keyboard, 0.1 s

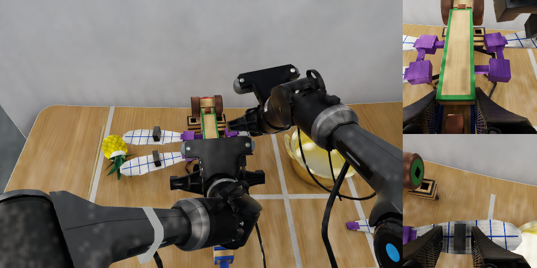R 127 516 422, -6 85 53, 98 -6 21, 31. L 25 538 325, -5 64 77, 100 0 7, 31. Camera 661, 0 80 60, 100 0 0

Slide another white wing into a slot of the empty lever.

R> a1 r4 s1 L> x13
